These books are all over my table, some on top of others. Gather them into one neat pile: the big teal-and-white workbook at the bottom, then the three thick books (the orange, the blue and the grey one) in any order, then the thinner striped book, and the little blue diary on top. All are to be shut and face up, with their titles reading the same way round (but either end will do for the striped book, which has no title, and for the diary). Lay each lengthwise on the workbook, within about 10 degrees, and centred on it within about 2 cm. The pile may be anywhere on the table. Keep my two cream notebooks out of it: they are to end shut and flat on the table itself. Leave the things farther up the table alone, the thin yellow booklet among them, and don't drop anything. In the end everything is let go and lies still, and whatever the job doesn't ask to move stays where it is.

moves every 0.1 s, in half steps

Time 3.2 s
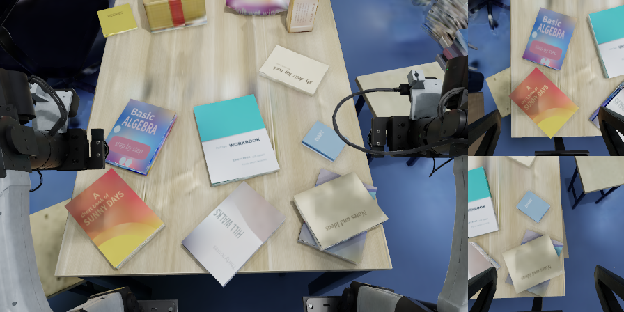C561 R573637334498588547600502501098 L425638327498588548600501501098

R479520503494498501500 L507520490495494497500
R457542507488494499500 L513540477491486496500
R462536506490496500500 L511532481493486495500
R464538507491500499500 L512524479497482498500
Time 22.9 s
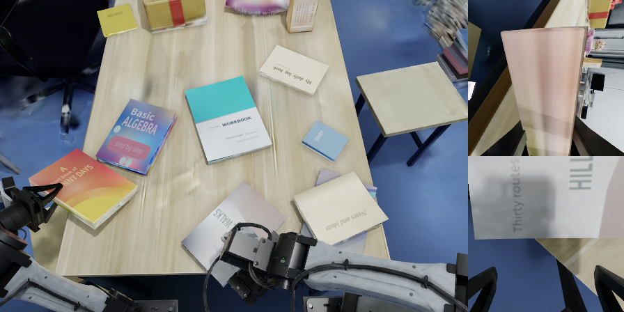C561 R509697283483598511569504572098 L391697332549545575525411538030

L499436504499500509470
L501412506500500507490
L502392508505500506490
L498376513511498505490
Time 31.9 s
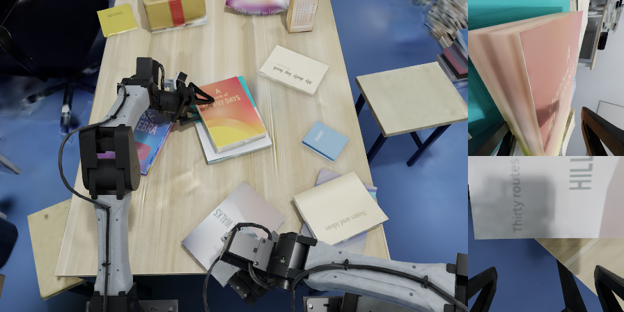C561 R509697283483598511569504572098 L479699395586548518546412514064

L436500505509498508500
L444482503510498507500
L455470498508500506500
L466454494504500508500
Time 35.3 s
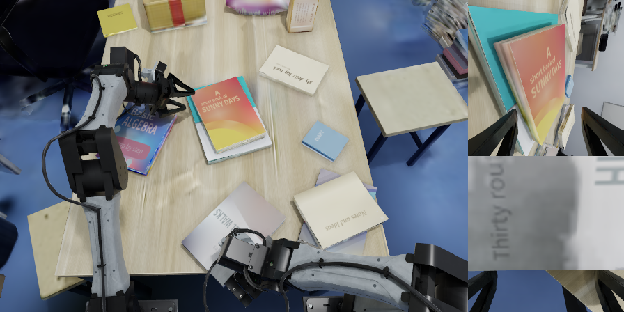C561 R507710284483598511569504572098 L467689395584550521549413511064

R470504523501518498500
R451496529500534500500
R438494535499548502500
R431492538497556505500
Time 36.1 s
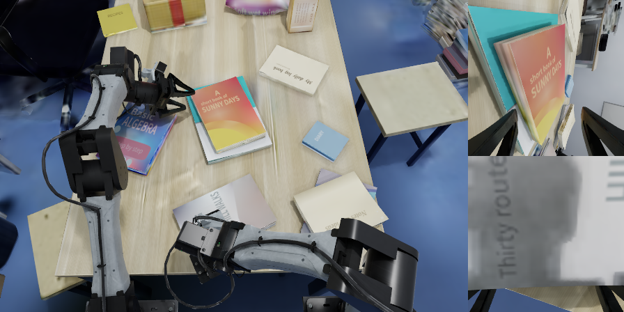C561 R490710293490598514590503543098 L467689395584550521549413511064

R443492580504568505500
R446490587505568503500
R460490577505556503500
R473490564507546505500
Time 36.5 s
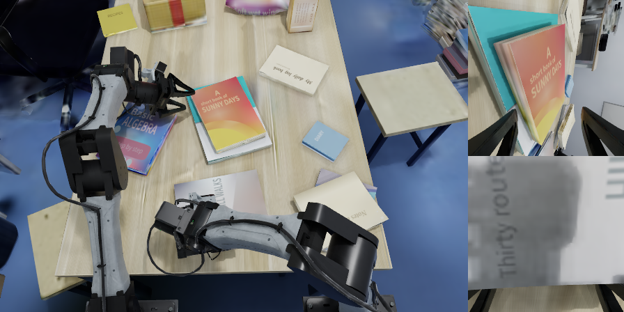C561 R480710304495599516599503514098 L467689395584550521549413511064

R485490550508534503500
R489490541506526502500
R494490534506518502500
R496490531506514502500
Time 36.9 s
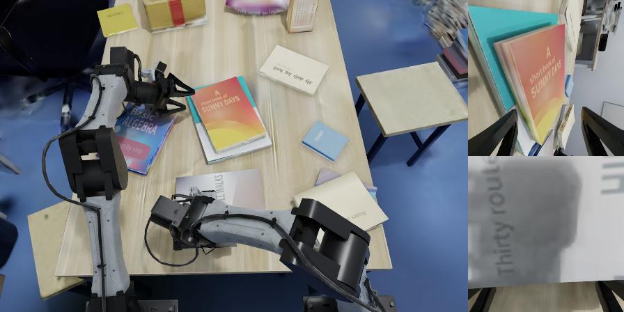C561 R478710307496599516600504506098 L468689395584550521549413511064

R497486508506512502500
R499480487506512502500
R501462474506510502500
R503446468506508502500
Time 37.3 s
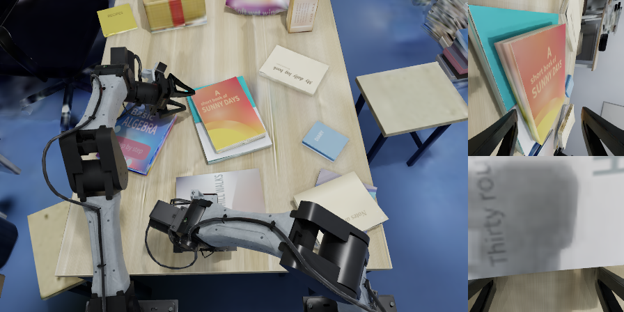C561 R479710305498599517600502503098 L468689395584550521549413511064

R498422482507506505500
R492406502506506509500
R483420515508506513500
R477440516510504514500
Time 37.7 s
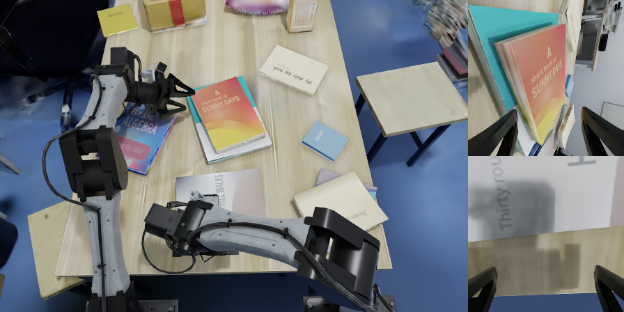C561 R481702301500599517600500502098 L468689395584550521549413511064

R485458514508504510500
R489466512506504509500
R487466513506504509500
R487466513506504509500
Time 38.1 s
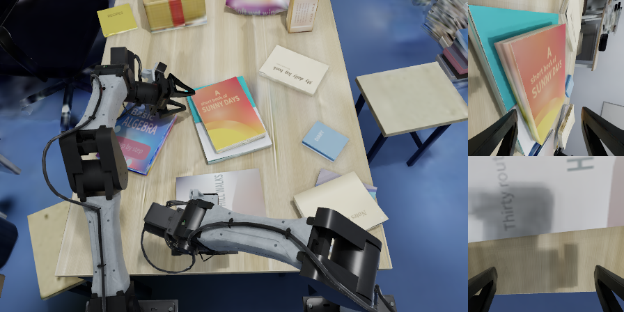C561 R480701302499598518600501501098 L468689395584550521549413511064

R488470511504504508500
R493478507503502507500
R496490502
hold
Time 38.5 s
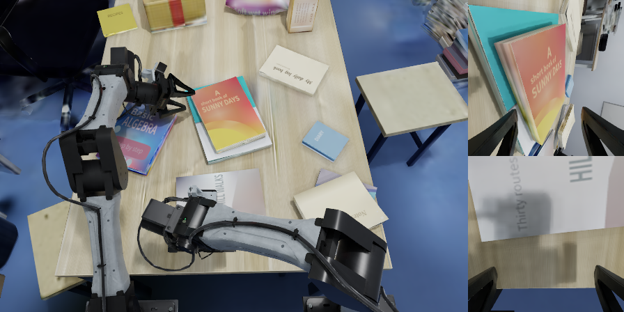C561 R479697302496598519600504501098 L468689395584550521549413511064

hold
hold
R505502489508486496490 L514502480497502515534
R510500478517474492490 L527504460494506530534
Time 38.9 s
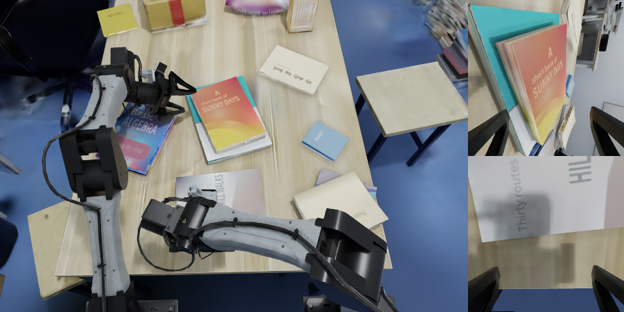C561 R479697303496598520600504501093 L467689395584550521549414511082

R521502469523462487495 L538506441492508543516
R528508466527456485500 L551486433497512551500
R533512469530454481500 L553468432503514553500
R535514473531454480500 L545470431503514556500
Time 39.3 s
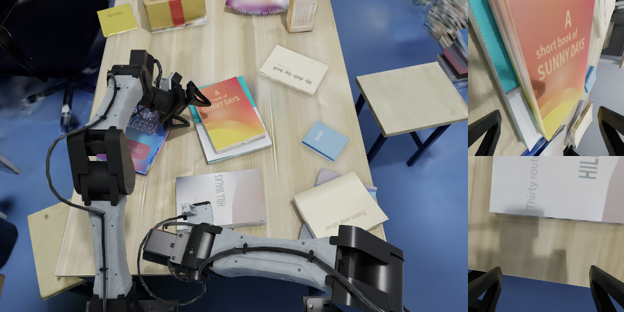C561 R480695296493594533597499523088 L475693385571569512568428514097

R534514475531454480500 L536482430501512556500
R533514476531454480500 L530492428499510558500
R532514478532454478500 L529494425499508558500
R532514478532454478500 L529490425499508558500
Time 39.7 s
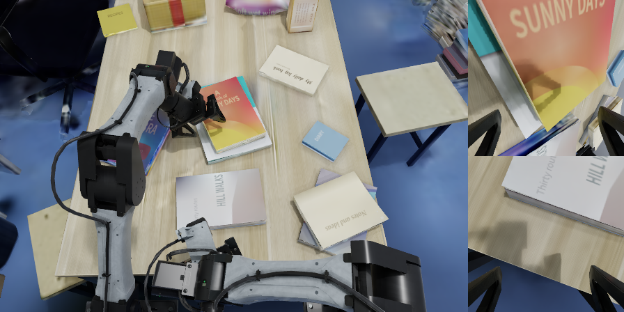C561 R483695290488589545589489544088 L482694374552585505585448510097

R532516481533456476500 L525488428499506558500
R531518483533456476500 L521490430501506559500
R530518484534456475500 L517496432502506557500
R532518485534456472500 L513500434504504558500
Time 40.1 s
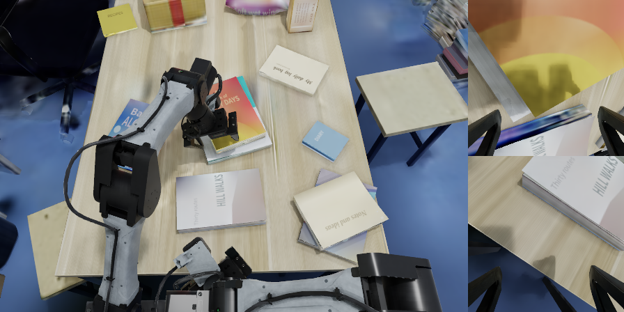C561 R485697286483582555576475560088 L488696363529596499596471505097

R531518487534458472500 L509506441505502559500
R527520489534458472500 L504508447508500559500
R527520489535460470500 L495500468508498544500
R528520490536460469500 L482496483507496529500
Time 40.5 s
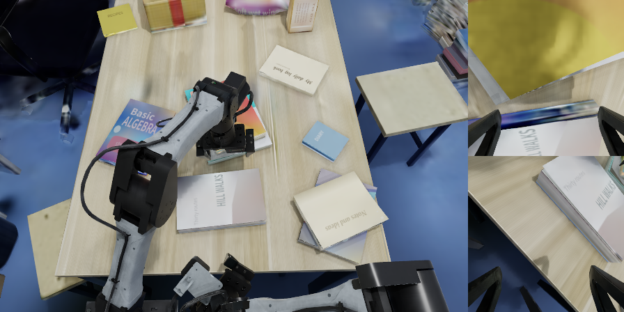C561 R487698282478575563559459570088 L493699356508600499600492502097

R526520491536460469500 L478492493506496519500
R526522494537460470500 L479492495504498515500
R526522494537462470500 L483492493504498512500
R529522493539462468500 L486492493502500511500
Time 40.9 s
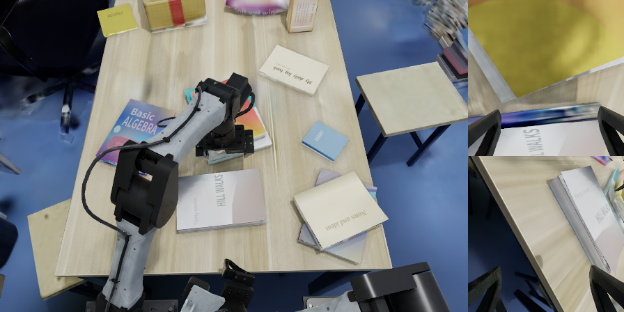C561 R489700279471567569540443572088 L491699356504600500600496503097

R526520494540464467500 L488492492502500508500
R528522495541464465500 L492492494
R529526493541464465500 L497490498
R532530493542464463500 L501488498
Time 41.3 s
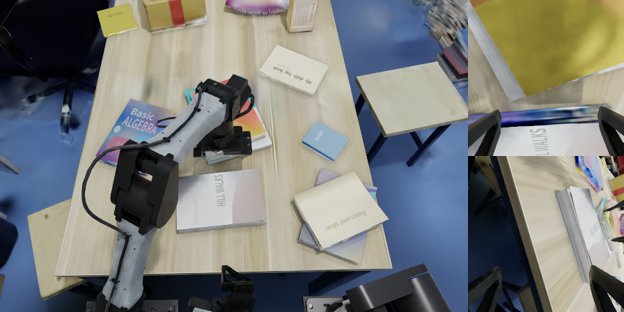C561 R490701276463558573521429567088 L489699355500600500600500504097

R533532494543464462500 L503488499
R533532494543466462500 L504488501
R535532495543466462500 L504490501
R534532492545466463500 L503496499
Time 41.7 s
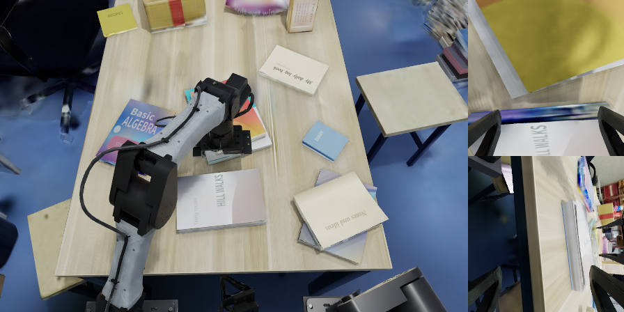C561 R492703273455549575503417556088 L489698355500600500600500504097

R535530495544468464500
R536528498541472465500
R533526501537476467500
R530526501535478470500
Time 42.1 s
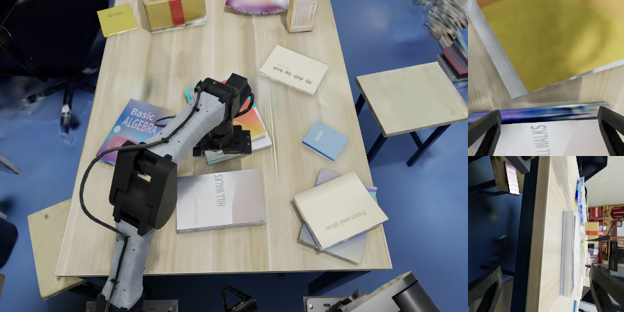C561 R493705271449543574488410543088 L489698355500600500600500504097

R530526501534480472500
R532526503535480470500
R530524506530484474500
R527520511522490479500
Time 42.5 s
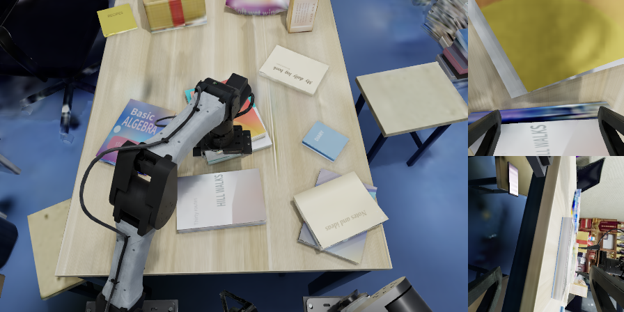C561 R495706269444538574478408532088 L489698355500600500600500503097

R525518512517496482500
R523518513515498486500
R523518513512498486500
R521518512511498488500
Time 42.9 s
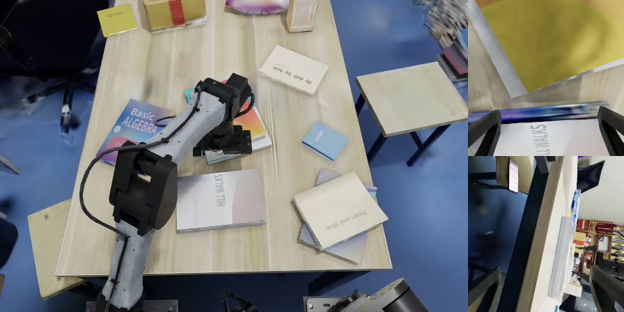C561 R496706270445538575474407528088 L489698355500600500600500503097

R518516510508498491500
R511510505506500495500
R505504503
hold
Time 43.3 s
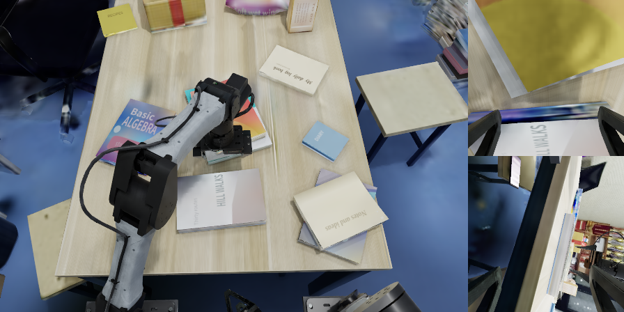C561 R498708271446537576471408524088 L489698355500600500600500503097

hold
hold
L495500494500492500500
L492500487500484500500
L494518491501486498500
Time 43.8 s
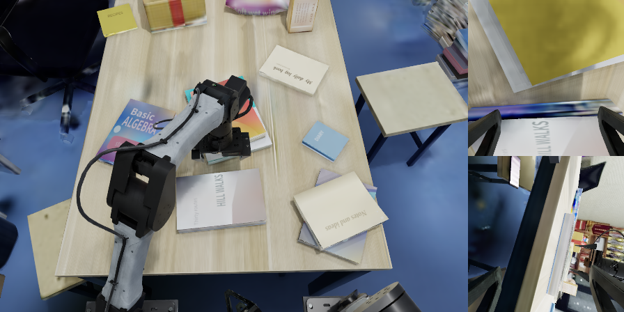C561 R498708271446537576471407524088 L488698353500600500600500506097

L497538501503490499500
L498550499
L498554496
L499546494
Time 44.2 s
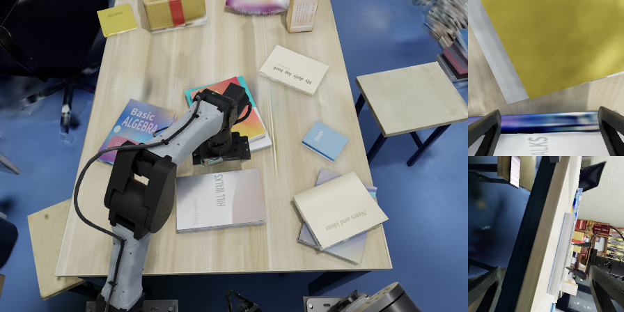C561 R498708271446537576471407525088 L488704353501600502600499509097

L500540493
L501534481
L502528475
L508516452497516501500
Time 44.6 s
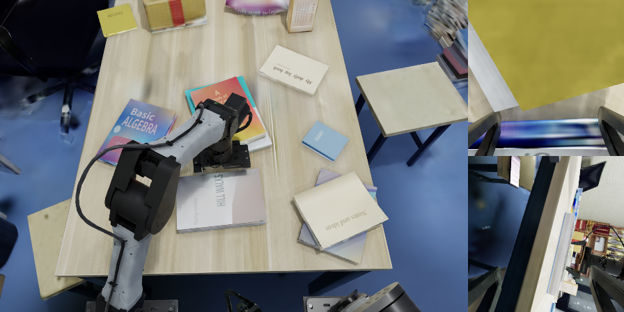C561 R498708271446537576471407525088 L488709350500600501600500509097

L518502442501532498500
L521500423498544499500
L521506413496552502500
L513512410493552503500
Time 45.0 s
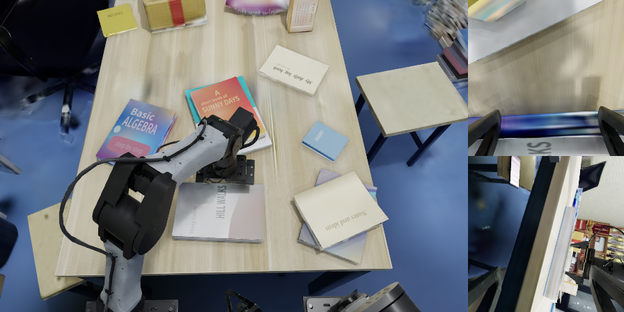C561 R498708271446537576471407525088 L491707340502600504599499490097

L507516408493552503500
L498518407493552503500
L494518406492554504500
L488518404492554504500
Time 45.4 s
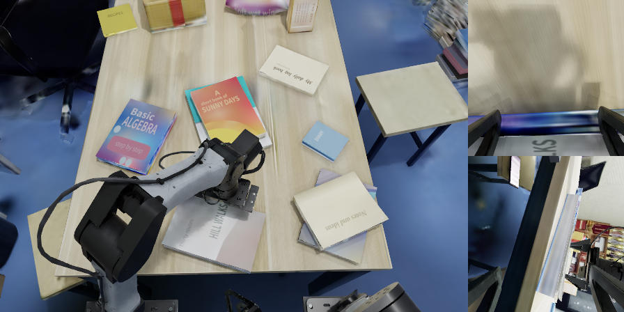C561 R498708271446537576471407525088 L492707328502600504595499469097

L484518407492554504500
L478518408494554505500
L474518410494552505500
L475516430494544505500
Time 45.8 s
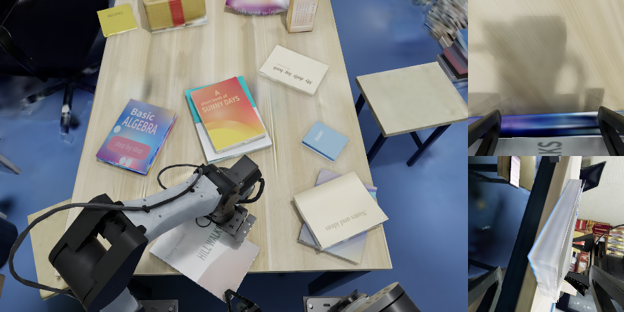C561 R498708271446537576471407525088 L489707313503600504583500444097

L477516448494534505500
L481516468494524505500
L484516474494518505500
L486516481494514505500
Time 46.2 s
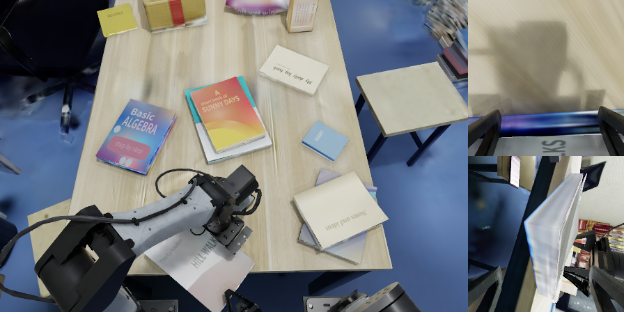C561 R498708271446537576471407525088 L488707309504600504577499436097

L489518485494510505500
L508518510493508507500
L526518532493508507500
L533516540494508505500
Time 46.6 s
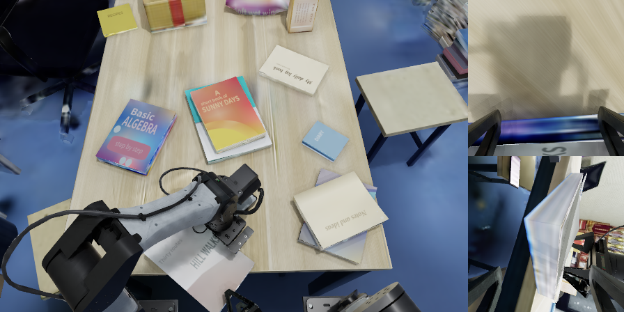C561 R498708271446537576471407525088 L489708310502600502575500434097

L538492548498504503500
L538468550
L531448540
L516440526
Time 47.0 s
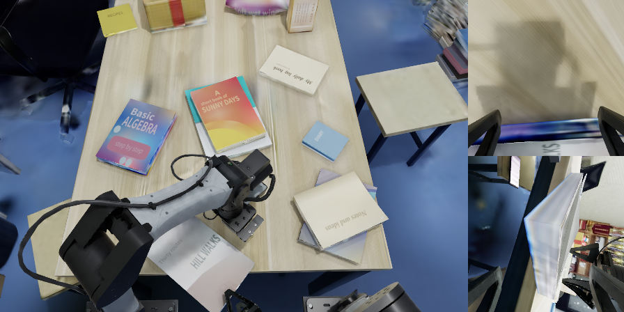C561 R498708271446537576471407525088 L494702315501600501574500433097

L507462514
L509478518
L509488518
L509490516
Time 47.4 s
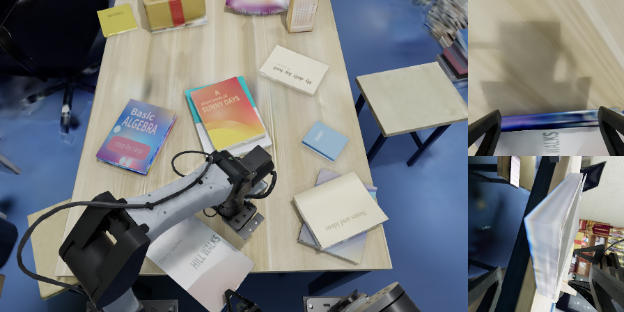C561 R498708271446537576471407525088 L493699315500600500574500433097

L508490517
L508490517
L505494513
L502500508
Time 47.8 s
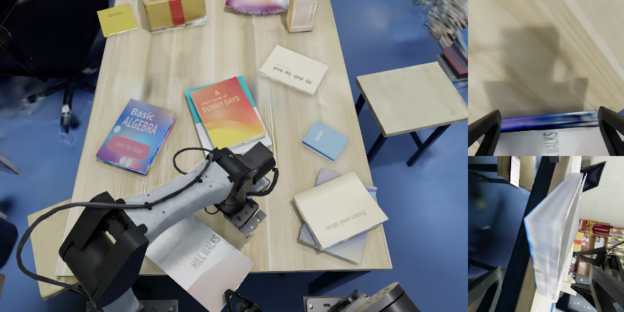C561 R498708271446537576471407525088 L495697316502600501574500432097

L497504505
L498504503
L497506501
L500506500
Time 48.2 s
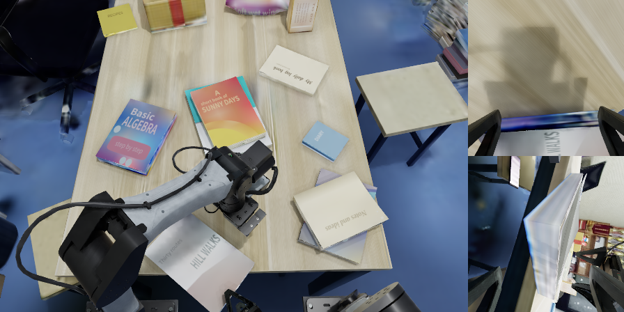C561 R498708271446537576471407525088 L495697317502600502574500432097

L500506500
L500506500
hold
hold
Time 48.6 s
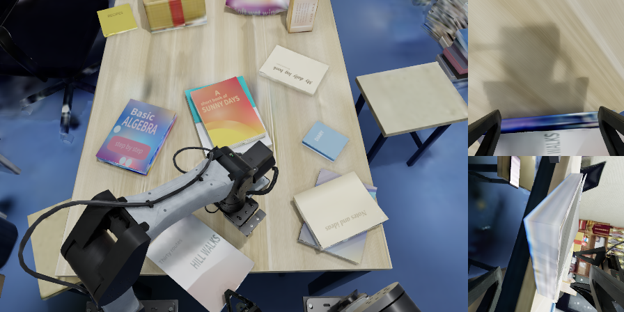C561 R498708271446537576471407525088 L495697317501600501574500432097

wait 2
R516500498500496500500 L477496513497490501500
R531500497500494500500 L455490527496478502500
R513498513499494502500 L441486537496470502500
R486492534 L442484538499468502500
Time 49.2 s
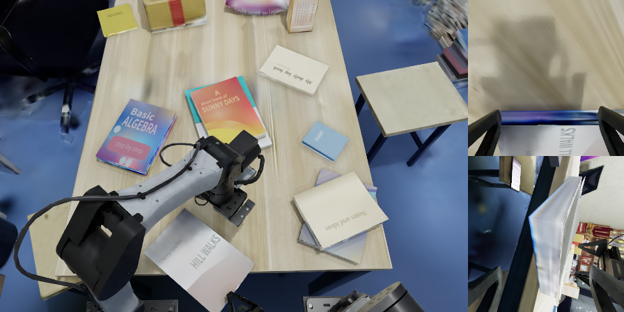C561 R497708270442536573476407527088 L487696321499600498581500441097

R462496552 L444482537500468500500
R460508562512496479500 L442480535500466500500
R482520544514490469500 L464482524500476500500
R494530530515488464500 L464480524501476498500
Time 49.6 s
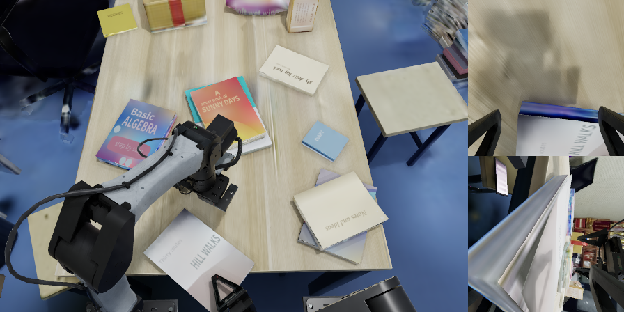C561 R489705278443534575480406527088 L478694326498600496589500455097

R491524520507488476500 L458480527500474500500
R495492518505492482460 L441480533500468500500
R500458510503492485460 L440480534500466500500
R496450502501494496460 L462488520500476500500
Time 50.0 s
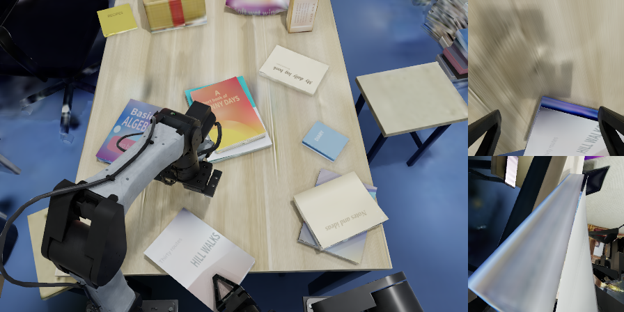C561 R490705280445539574467409523044 L468691331498600496595500470097

R487432501498498511460 L460488519500476500500
R489436502499500509462 L452488521500474500500
R494452501498496499468 L438482528500466500500
R493460503498494496471 L435482528502464501500
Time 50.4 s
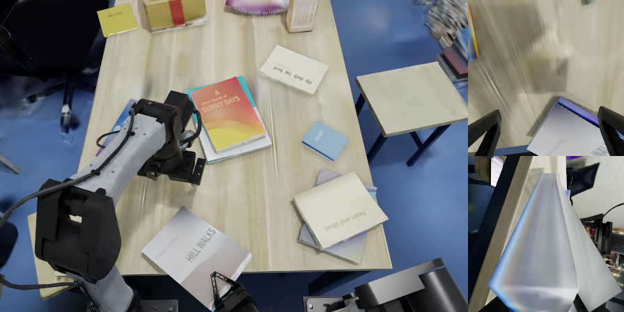C561 R488695281445536575472407524029 L459689335499600495599500484097

R494470501497494498471 L436482527502466501500
R493474500500496500471 L437482525502466501500
R493470500 L435480524502466501500
R491462499 L435480524502466501500
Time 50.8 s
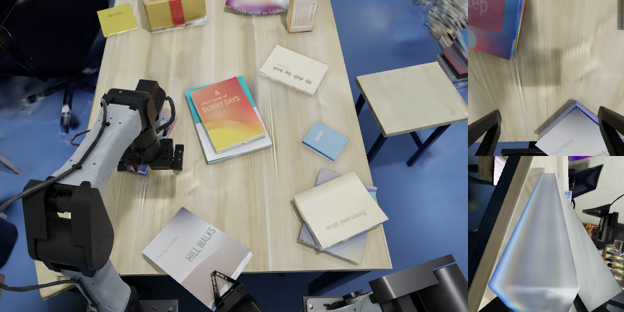C561 R489694281445538574470408525029 L450686338499600496600501500097

R493438500 L435480524503464499500
R493416500 L437480525503464499500
R490394500500498510490 L438480523503464499500
R487378501502502516490 L438482523504464498500
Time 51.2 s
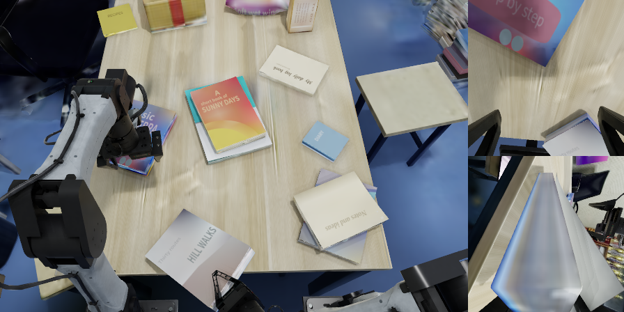C561 R490689280446544572460412524029 L437682343500600498598500522097

R478380529504512522490 L448484520502468497500
R474384560507524529490 L454486517502470497500
R474388584511532530490 L464488517502474497500
R481398596514536526490 L467490514502474497500
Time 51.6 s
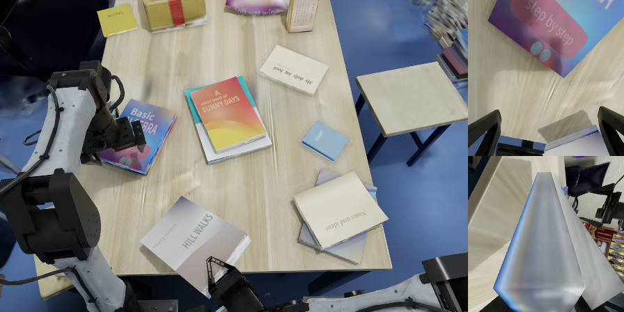C561 R487680288450543575464411527029 L428679346500600499593500536097

R481408596514534522490 L467490514502474497500
R482420597514532519490 L468492512502474497500
R487430569513524516490 L482494509501482496500
R487432569513520516490 L484496509501482496500
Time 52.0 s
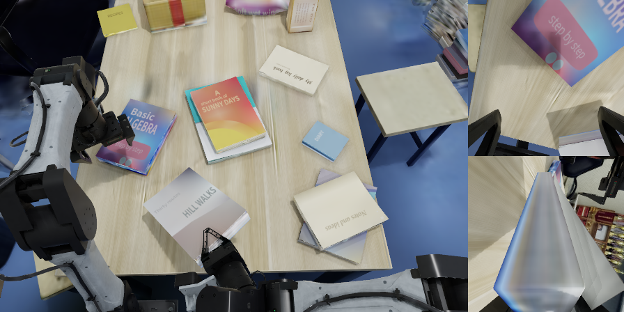C561 R486677300459540582469409529029 L423678348501600500589499546097

R484428576514522519490 L482496509502480497500
R485424594513526521490 L475494512502476497500
R492426569512520518490 L483496508502482497500
R493428570514518519490 L486498507501482498500
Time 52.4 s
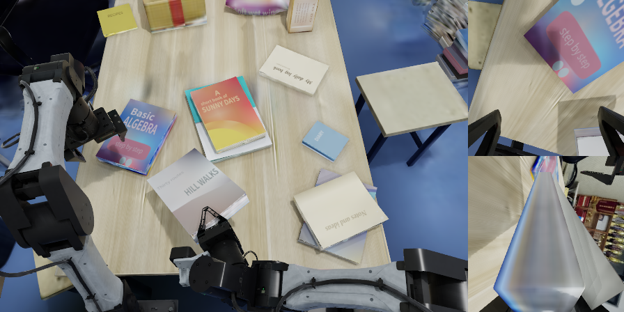C561 R485676311466539586471409530029 L419677349501600501585498553097

R490428578513516521490 L486498507501482498500
R492428594513518521490 L479498510501478498500
R494430569514514519490 L486498507501482498500
R494430569514512519490 L489500505500484500500
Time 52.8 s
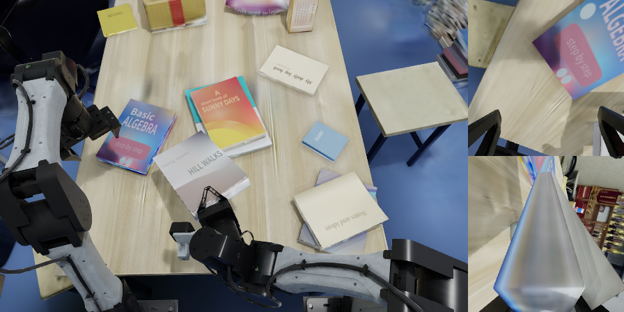C561 R486675322472537589475408530029 L416676350501600502580498560097

R493430578514510522490 L492502504500482500500
R496430594515512525490 L487502505499480502500
R498430571514510522490 L489502505499484502500
R499432569515510520490 L492504504499484502500
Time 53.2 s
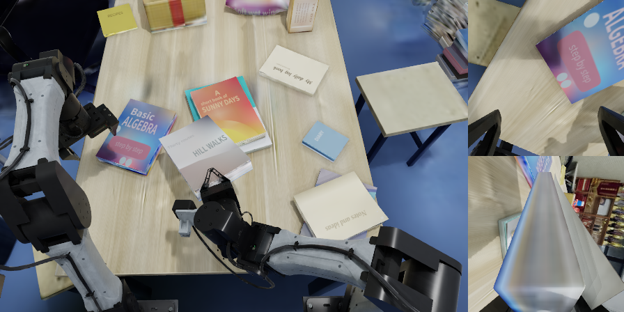C561 R487676334476535591478407530029 L414677351501600503575498566097

R497430575517508521490 L492504504499482504500
R497428593519510522490 L489504505498480506500
R499426569517508521490 L491504503498484506500
R500430570516510518490 L491504503498484506500
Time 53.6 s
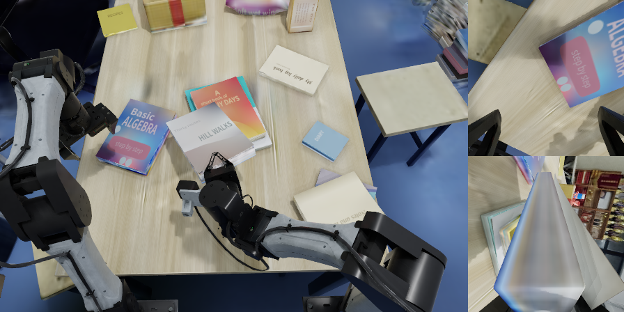C561 R489677345480533592480407530029 L414677352499600502570499571097

R500430578518510520490 L493506503500484507500
R501430595519512522490 L492506504499482509500
R502426572520510521490 L496506502497486508500
R505430571518510520490 L498508503499486509500
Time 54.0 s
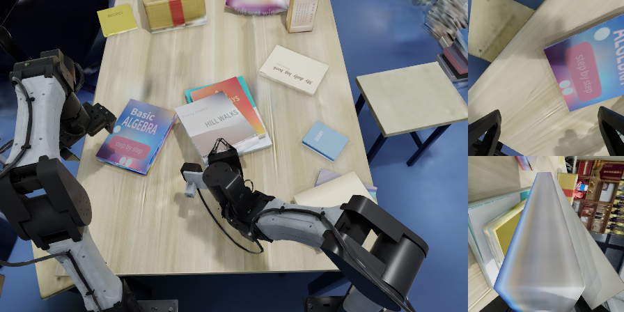C561 R492679356486533593483406530029 L413677352497600501565501576097

R503434577518510520490 L497508508499484509500
R502436589518512520490 L498508506499484509500
R504432573519510518490 L500508507500486507500
R503430563518508517490 L503508507500488507500
